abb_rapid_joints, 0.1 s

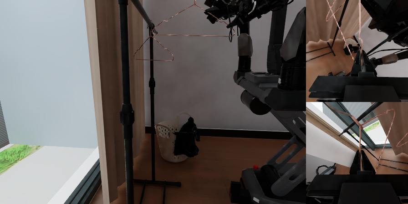R joints 60 107 -64 -36 -15 48, 297 88 566, 70 70 -14, 45 -58 -68, 4. L joints -59 71 -25 -26 13 -38, 190 88 499, 63 -70 -35, -45 -69 57, 4. Camera 360 1087 361, 20 -95 -24, -98 -20 -1
T_ROB_R: MoveAbsJ [59.8,106.5,-64.4,-36.1,-14.8,47.8], vmax, fine, tool0;
T_ROB_R: g_MoveTo 4.2;
T_ROB_L: MoveAbsJ [-59.0,71.1,-25.2,-25.8,12.9,-38.5], vmax, fine, tool0;
T_ROB_L: g_MoveTo 4.5;

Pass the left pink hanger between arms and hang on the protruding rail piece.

T_ROB_R: MoveAbsJ [60.0,106.4,-64.2,-36.5,-14.7,47.5], vmax, fine, tool0;
T_ROB_R: g_MoveTo 0.0;
T_ROB_L: g_MoveTo 28.2;
